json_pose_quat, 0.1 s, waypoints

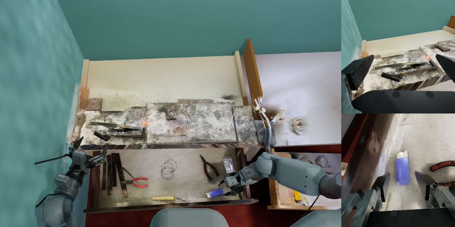R 299 -195 -159, -18 53 -83, 94 34 1, 46. L 423 339 164, 94 -24 -26, -25 -97 -1, 101. Camera 29 27 1190, 45 2 -89, 1 -100 -1
{"right": {"position": [0.299, -0.195, -0.159], "rotation": [0.234, -0.550, -0.783, -0.172], "gripper": 0.046}, "left": {"position": [0.423, 0.339, 0.164], "rotation": [0.075, 0.786, -0.103, 0.605], "gripper": 0.101}}

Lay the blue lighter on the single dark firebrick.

{"right": {"position": [0.300, -0.192, -0.165], "rotation": [0.234, -0.550, -0.783, -0.173]}}
